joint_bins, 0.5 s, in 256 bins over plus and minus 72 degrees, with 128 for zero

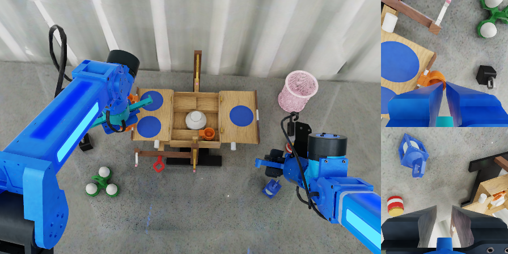R joints 1 101 44 2 -19 14, 386 -193 110, 53 30 -79, 3 93 37, 24. L joints -11 134 108 -58 -9 -39, 469 175 114, 12 13 -98, -48 88 5, 4. Camera 145 4 802, 42 0 -91, 1 -100 1

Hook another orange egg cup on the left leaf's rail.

128 128 128 128 128 128 74 128 128 128 128 128 128 52
